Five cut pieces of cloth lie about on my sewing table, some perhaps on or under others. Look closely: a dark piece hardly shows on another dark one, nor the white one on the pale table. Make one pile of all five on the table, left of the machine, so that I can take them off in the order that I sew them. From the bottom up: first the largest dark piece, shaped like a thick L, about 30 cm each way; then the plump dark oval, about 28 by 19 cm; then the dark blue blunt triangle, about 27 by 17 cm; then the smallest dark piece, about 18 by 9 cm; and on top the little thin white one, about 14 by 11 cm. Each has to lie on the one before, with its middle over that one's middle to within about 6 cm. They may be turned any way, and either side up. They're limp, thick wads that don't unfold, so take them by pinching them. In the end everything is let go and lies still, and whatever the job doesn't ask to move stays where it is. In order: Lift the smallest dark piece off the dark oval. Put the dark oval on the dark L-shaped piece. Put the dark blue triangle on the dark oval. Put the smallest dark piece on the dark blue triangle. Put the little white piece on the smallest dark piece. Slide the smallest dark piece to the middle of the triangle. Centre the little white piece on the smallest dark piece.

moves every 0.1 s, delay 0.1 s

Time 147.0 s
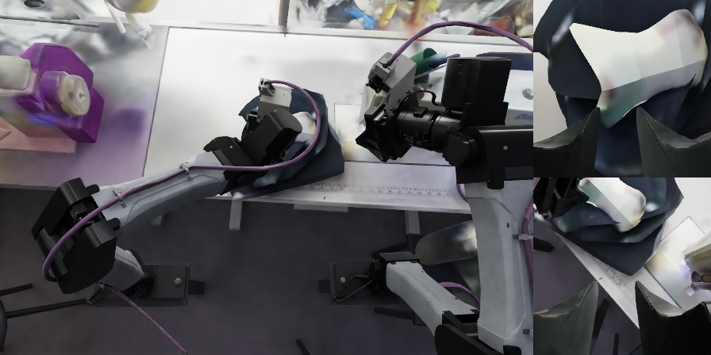C571 R543637319445565553570501572035 L504676335521563575597498474033

L496509510
L495506506
L495503504
L496502503
L496502503
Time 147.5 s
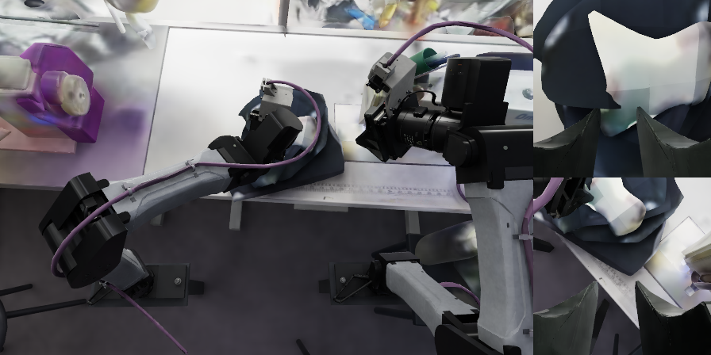C571 R543637319445565553570501572035 L504678337520563575597500474033

L496502503
L497502503499500501467
L499502501499501501467
L500502500499501500486
L501501499499501500490
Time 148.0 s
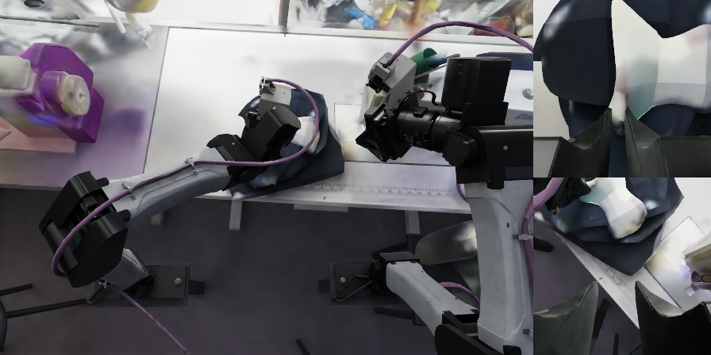C571 R543637319445565553570501572035 L503678338519563575597501474011

L501500499500500500490
L501500499500500500490
L501494501495500501490
L500488502490501502490
L505478507488501500490
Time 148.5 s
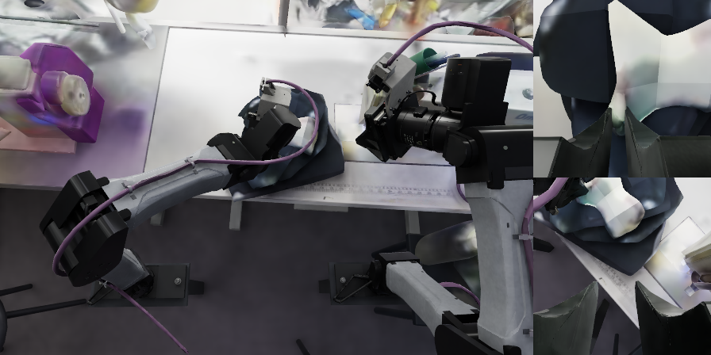C571 R543637319445565553570501572035 L501680337517568572596504474010

L510470511490501497490
L513473510495501495490
L512480508499500494490
L509486505501500495490
L507488505502499496490
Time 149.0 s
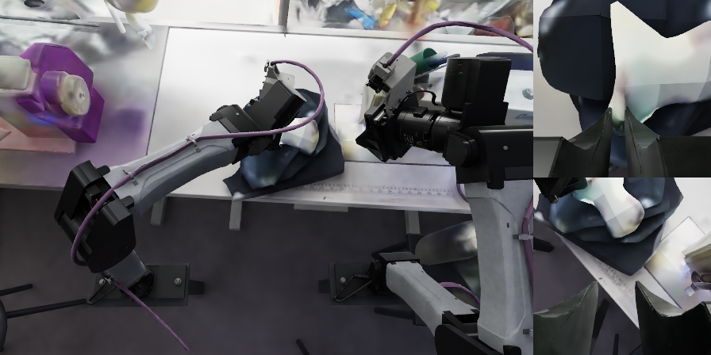C571 R543637319445565553570501572035 L501676338515577561596504472010

L506487505502499496490
L505487506503499496490
L504489505502499497490
L502492503502499498490
L502494502
